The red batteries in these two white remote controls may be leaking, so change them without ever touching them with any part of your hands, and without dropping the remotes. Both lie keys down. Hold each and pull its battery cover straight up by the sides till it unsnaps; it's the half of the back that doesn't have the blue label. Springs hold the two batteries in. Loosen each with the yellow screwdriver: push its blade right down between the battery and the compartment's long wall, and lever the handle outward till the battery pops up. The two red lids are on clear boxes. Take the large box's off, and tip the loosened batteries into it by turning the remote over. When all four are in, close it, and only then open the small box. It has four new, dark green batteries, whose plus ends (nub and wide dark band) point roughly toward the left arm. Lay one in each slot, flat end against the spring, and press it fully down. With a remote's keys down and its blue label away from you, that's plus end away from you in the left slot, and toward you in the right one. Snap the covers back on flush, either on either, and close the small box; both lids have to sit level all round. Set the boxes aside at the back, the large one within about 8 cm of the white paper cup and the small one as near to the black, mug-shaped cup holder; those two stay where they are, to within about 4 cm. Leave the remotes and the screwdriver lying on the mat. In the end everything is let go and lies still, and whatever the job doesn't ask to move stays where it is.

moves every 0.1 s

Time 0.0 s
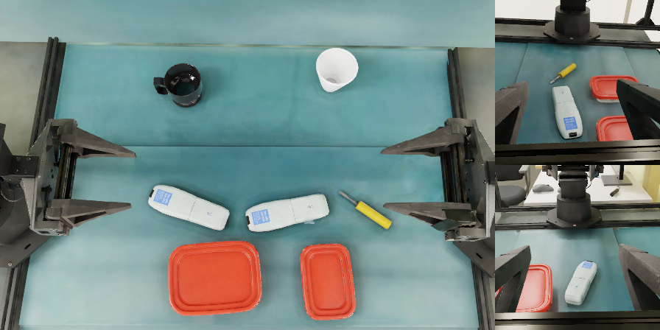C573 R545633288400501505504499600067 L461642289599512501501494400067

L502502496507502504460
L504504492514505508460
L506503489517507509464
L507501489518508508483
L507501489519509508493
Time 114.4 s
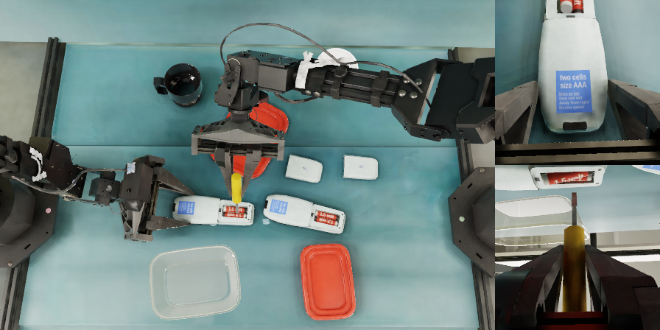C573 R497684293496565425600499493015 L474703291580559493492499400052

R502510496502500501490
R502511496
R502508496
R500504497
R500504496
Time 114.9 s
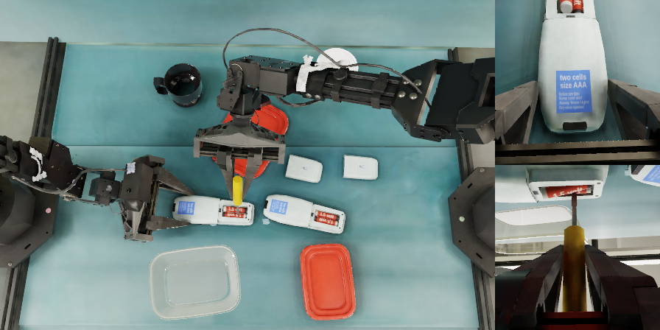C573 R497686293495566425600499492015 L474703291580559493492499400052

R500504494
R500504493
R501504489508499500490
R500503485514499500490
R500503485513498500490
R501505486514497500490
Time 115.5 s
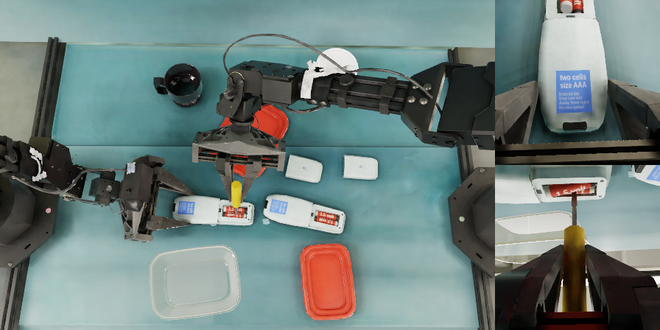C573 R497686291494574433600500490015 L474703291580559493492499400052

R501506485515497499490
R501507486514497499490
R502508485514497499490
R502509485515497498490
R502510484515497498490
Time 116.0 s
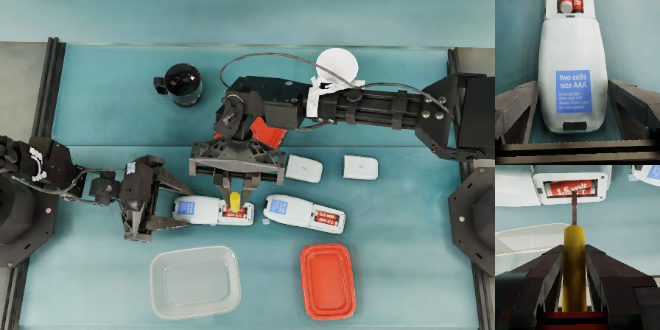C573 R496686288495586449600500490015 L474703291580559493492499400052

R502511487510497499490
R502511490505497499490
R503511492502497499490
R503511491502497499490
R502511492502497499490
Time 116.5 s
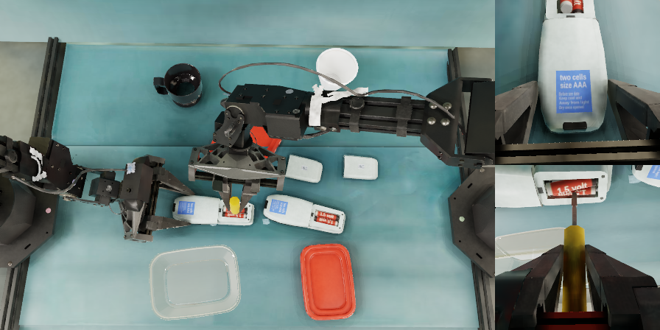C573 R496686288494588453600501490015 L474703291580559493492499400052

R502511492502497499490
R503512492502497498490
R503511493502497498490
R502511492502497498490
R502511492502497499490
R503511491502497498490
R502511492502497498490
R503512492502497498490
R503512492502497498490
R503511492502497498490
R503511491502497498490
R503512491501497498490
R503511492502497498490
R502511492502497499490
R502511492502497499490
R503512491502497498490
R502511492502497499490
R502511492502497499490
R502511492501497498490
R502504492502497498490
R503498491502497498490
R502492492501497499490
R502487493501497499490
R501488499494497501490
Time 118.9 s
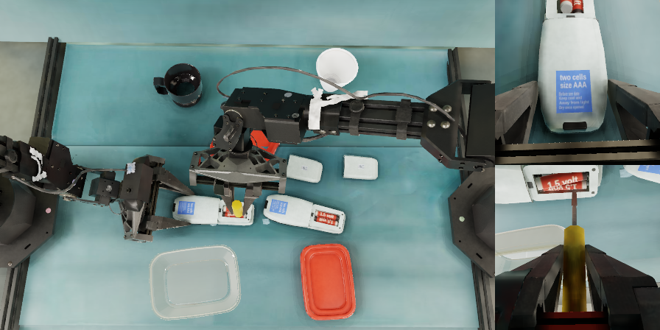C573 R498685285498588452600498492015 L474703291580559493492499400052

R498491507488498503490
R498494515483500503490
R498498519483501502490
R498498514488501502490
R498498510490500502490
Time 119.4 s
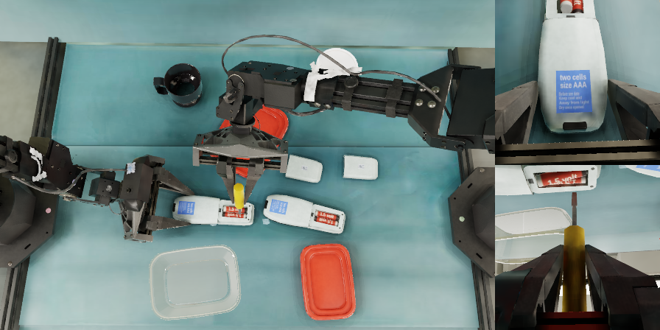C573 R498683290496575434600498492015 L474703291580559493492499400052

R497498506490499503490
R498498508489499502490
R499498510491500502490
R498500507496500502490
R498504503
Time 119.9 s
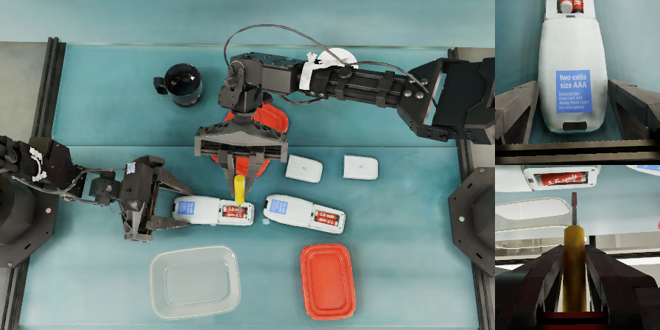C573 R498684293496567426600498493015 L474703291580559493492499400052

R497502500
R498501500
hold
R498499500
R498499500
R498499500
hold
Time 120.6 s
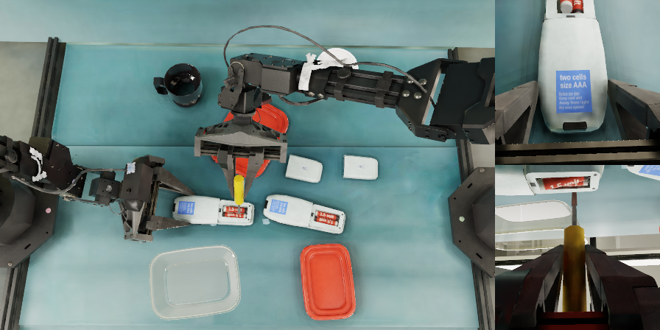C573 R498684293495567426600499493015 L474703291580559493492499400052

hold
hold
R499498499
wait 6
R500503498
R499506497
R500509498
R501511498
R502510498
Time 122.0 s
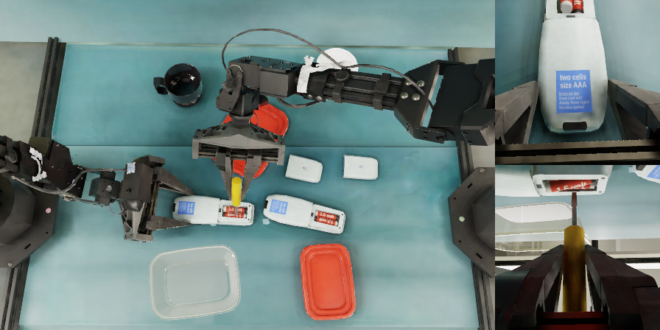C573 R497686292494567426600501494015 L474703291580559493492499400052

R503509498
R503508497
R503507496
R503506493506501498490
R503505490512501498490
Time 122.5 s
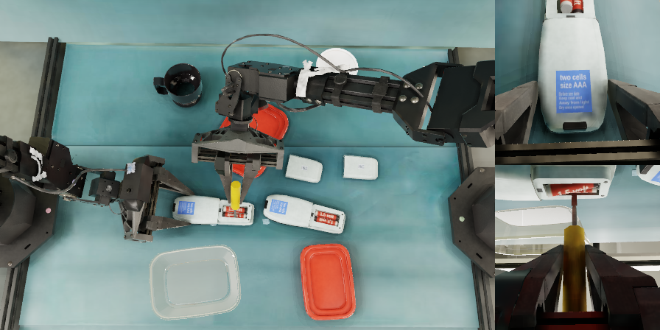C573 R496687291494569428600501493015 L474703291580559493492499400052

R504503492511500498490
R503500492512500498490
R503500492514500498490
R503501492514500498490
R504503492514500498490
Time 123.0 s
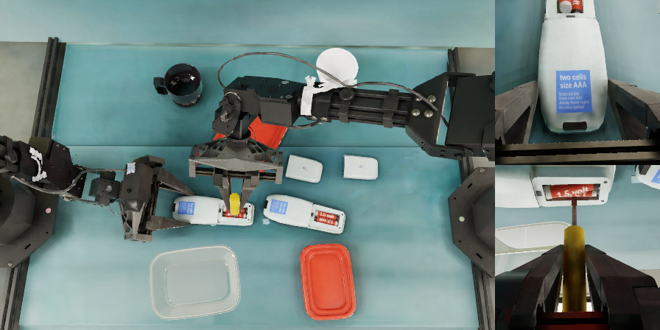C573 R496688288496582443600500493015 L474703291580559493492499400052

R503503491514500499490
R504502492513499498490
R504502495509499499490
R504502498504500499490
R504502499
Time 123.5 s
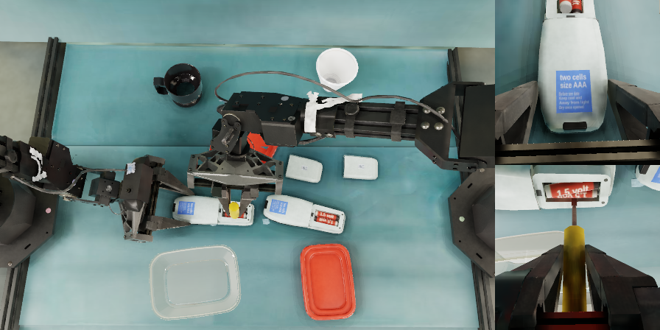C573 R496688286496588453600501493015 L474703291580559493492499400052

R504503499
R504502498
R504502499
R504503498
R502501498
R502502499
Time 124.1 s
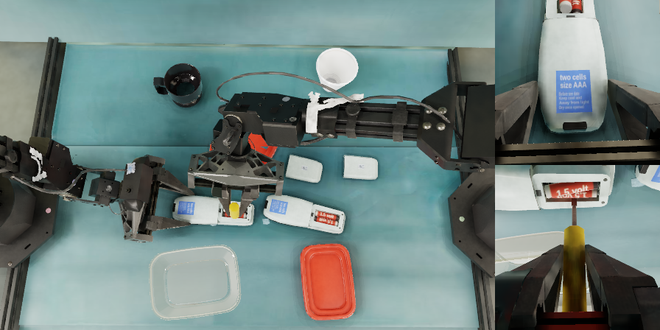C573 R496688286496589454600501492015 L474703291580559493492499400052

R502501498
R502501499
R502502499
R501501499
R501501499
R501501499
R501501499
hold
R500501498505500499490
R501502496510500499490
R500502494514499499490
R499502494515499499490
R499502494514499500490
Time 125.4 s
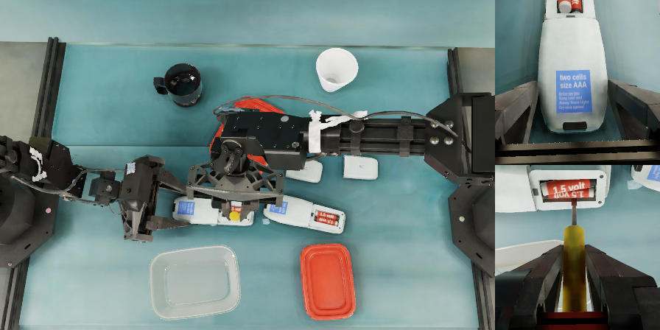C573 R496688284498595469600500492015 L474703291580559493492499400052

R499503495514500500490
R500504496514500499490
R499503495514500499490
R500504496514500499490
R500504495514500499490
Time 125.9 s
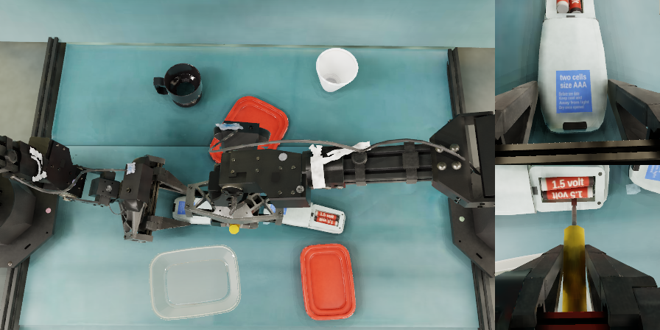C573 R497689281499600490600500492015 L474703291580559493492499400052

R499505495514500499490
R498504497514500499490
R497504498509499500490
R495502500504499500490
R495493496
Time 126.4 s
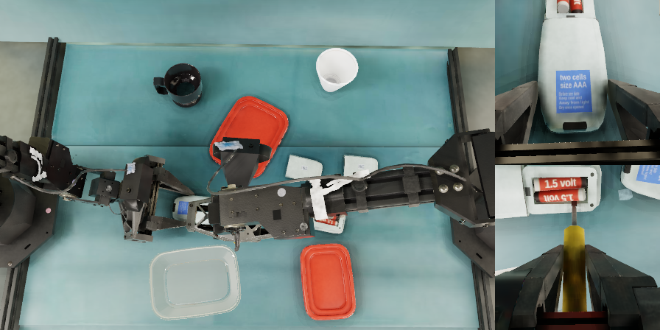C573 R498690280502600505600498493015 L474703291580559493492499400052

R494484491
R493475492
R492469495499501503490
R503460512499501504490 L500484500
R515450530500501505490 L500468501
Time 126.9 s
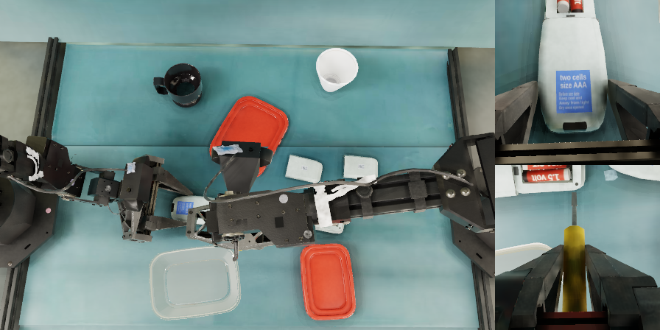C573 R500682277505600505600495494015 L473702291579561493492499400052

R520456542500501505490 L502466500
R520469548500503504490 L505473501501500497490
R519479548500503503490 L506480501501500497490
R513484535500502503490 L506484500501500497490
R512484533500501504490 L505477492500502492490
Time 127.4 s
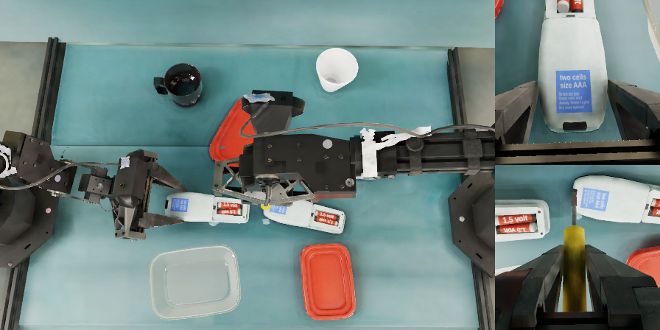C573 R510673291504600504600496493015 L472695291578562493492499400052

R515486536500501504490 L504471484499502488490
R518484541500502504490 L502467479499503485490
R513487535500503504490 L502473483499502488490
R513487535500502503490 L501474484499502488490
R515487535500501503490 L500472484499502487490
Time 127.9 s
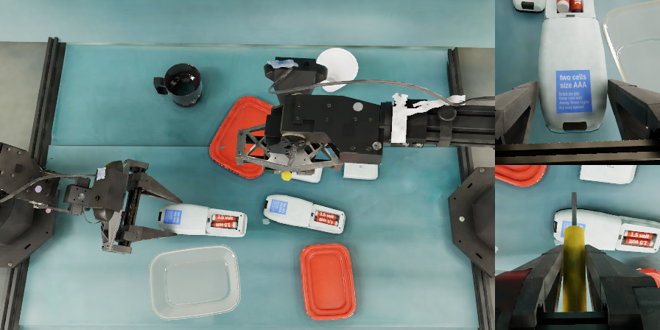C573 R518670302504600504600497494015 L470687284585552490488499401052

R516487537501501503490 L499472482499503487490
R514488536501503504490 L500474484499503488490
R507491525501502503490 L501475486499502489490
R501492515501501503490 L502477488499502489490
R498494510501501503490 L502479489498502491490
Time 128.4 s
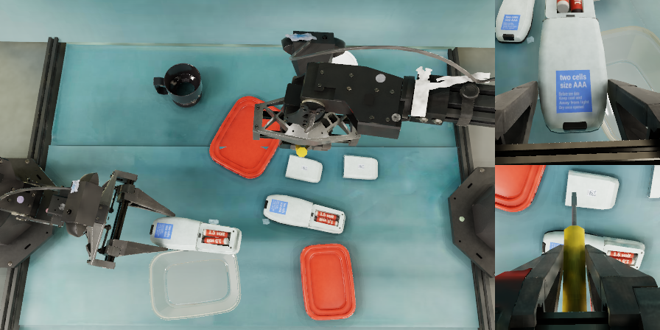C573 R523668310503600504600497493015 L468680277590541485484499401052

R497494509501501503490 L502481491499501492490
R497494509501501503490 L502483493499501493490
R497494509501501503490 L502484492499501493490
R497495508 L502484495499501493490
R498496507 L502485494499501493490
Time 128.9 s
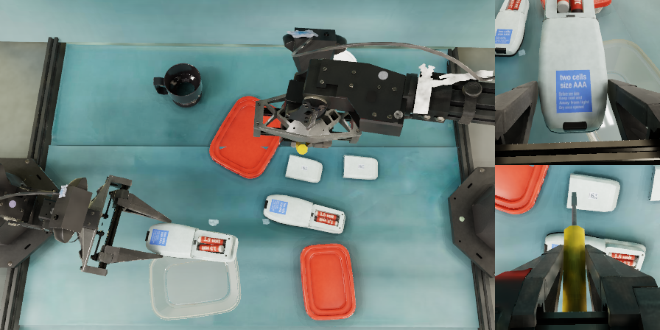C573 R523668311502600504600498493015 L467677274592536483483499401052

R498497504 L503484494499501493490
R498497502 L504486495500501494490
R498497500 L503489498500500496490
R499498500 L504490499500500496490
L504491499500500496490
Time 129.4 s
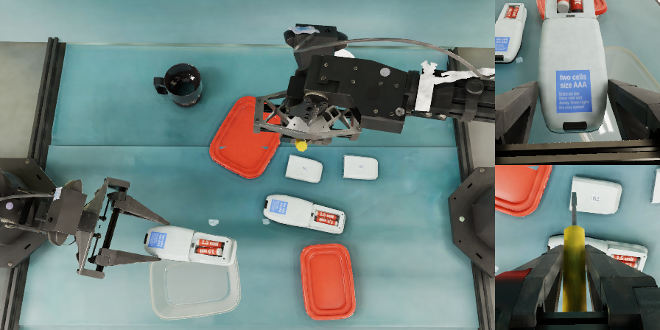C573 R523667312501600504600499493015 L467675273593533483482499402052

L504492499500500496490
L504492500500500497490
L503494500
L503495500
L503496500
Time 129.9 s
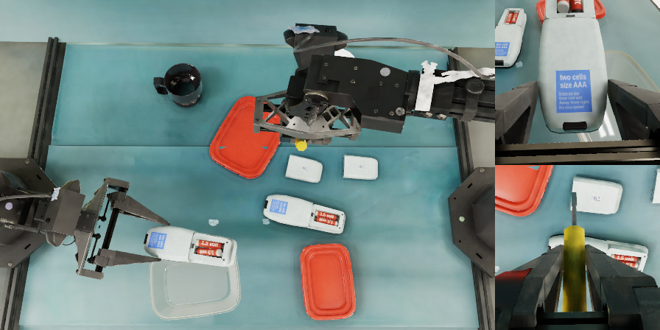C573 R523667312501600504600500493015 L467674272593532482482500402052

L503496500
L503496500
L502496500
L501498500
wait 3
L500501500521507496490
